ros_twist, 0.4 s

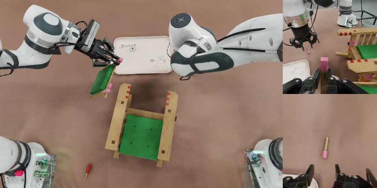R 399 -171 72, -4 -15 -99, -99 -14 6, 43. L 359 122 237, -25 -80 -55, -95 30 -1, 14. Camera -82 7 1034, 35 2 -94, -1 -100 -2

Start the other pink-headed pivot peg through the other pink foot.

right_twist: {linear: {x: 0.002, y: -0.020, z: -0.015}, angular: {x: -0.05, y: -0.07, z: -0.29}}
right_gripper: {position: 0.043}
left_twist: {linear: {x: 0.000, y: 0.000, z: 0.000}, angular: {x: 0.00, y: 0.00, z: 0.00}}
left_gripper: {position: 0.000}
